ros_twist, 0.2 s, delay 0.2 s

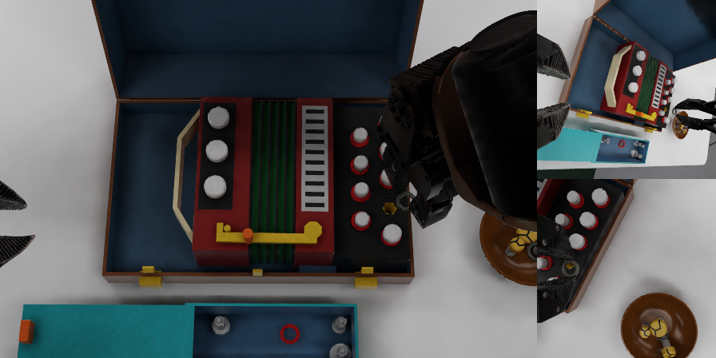R 439 -125 86, 0 -1 -100, -87 -50 0, 20. L 380 248 155, 23 -70 -68, -95 -32 1, 29. Camera 159 0 861, 36 2 -93, 3 -100 -1

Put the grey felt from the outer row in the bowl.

right_twist: {linear: {x: -0.007, y: -0.127, z: -0.006}, angular: {x: 0.00, y: 0.00, z: -0.71}}
right_gripper: {position: 0.015}
left_twist: {linear: {x: 0.000, y: 0.000, z: 0.000}, angular: {x: 0.00, y: 0.00, z: 0.00}}
left_gripper: {position: 0.030}
